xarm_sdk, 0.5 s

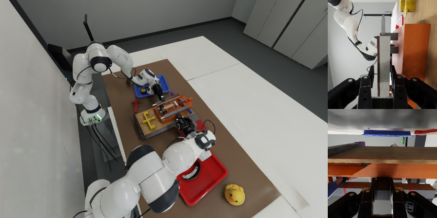R 586 -63 123, -2 100 1, -100 -2 -2, 25. L 537 100 153, -7 -100 0, 0 0 -100, 33. Camera 245 -528 951, 26 55 -79, 90 -43 0
right.set_servo_cartesian([586.3, -62.5, 123.0, -69.4, 89.0, 21.6])
right.set_gripper_position(247)
left.set_servo_cartesian([536.6, 99.6, 152.9, -89.9, 0.2, 176.2])
left.set_gripper_position(316)

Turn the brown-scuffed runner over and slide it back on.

right.set_servo_cartesian([585.3, -62.1, 117.1, 106.3, 89.5, 196.7])
right.set_gripper_position(0)
left.set_servo_cartesian([537.3, 101.7, 151.7, -90.0, 0.2, 175.6])
left.set_gripper_position(2)
